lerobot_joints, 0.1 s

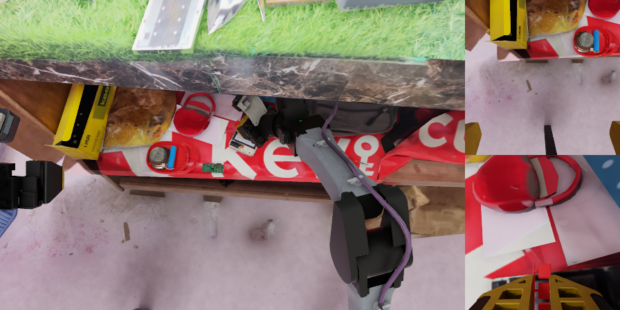R joints 18 136 104 -21 -33 -32, 521 -14 50, 31 67 -68, 89 -46 -5, 7. L joints 12 78 99 -84 7 10, 276 320 306, 45 -2 -89, 0 -100 3, 93. Camera 155 -20 760, 37 3 -93, 8 -100 0
{"right_j1.pos": 18.4, "right_j2.pos": 136.4, "right_j3.pos": 104.3, "right_j4.pos": -21.0, "right_j5.pos": -32.8, "right_j6.pos": -31.8, "right_grip.pos": 8, "left_j1.pos": 12.3, "left_j2.pos": 78.0, "left_j3.pos": 98.6, "left_j4.pos": -84.3, "left_j5.pos": 7.0, "left_j6.pos": 10.2, "left_grip.pos": 100}

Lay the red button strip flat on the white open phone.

{"right_j1.pos": 16.1, "right_j2.pos": 135.5, "right_j3.pos": 102.2, "right_j4.pos": -14.9, "right_j5.pos": -28.5, "right_j6.pos": -27.7, "right_grip.pos": 1, "left_j1.pos": 12.3, "left_j2.pos": 78.0, "left_j3.pos": 98.6, "left_j4.pos": -84.3, "left_j5.pos": 7.0, "left_j6.pos": 10.2, "left_grip.pos": 100}
